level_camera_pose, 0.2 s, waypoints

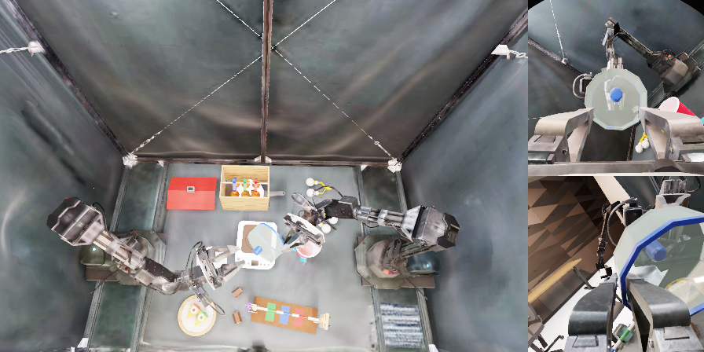R 70 919 204, -75 -16 -64, -61 55 58, 2. L -57 938 182, 95 -9 29, 23 84 -49, 53. Camera 1233, 2 90 43, 100 -2 0
R517730301425484436439555558002 L486734296595491529523584451053

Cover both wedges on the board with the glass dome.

R517729301425483436438554558000 L486734296595491529523584451052
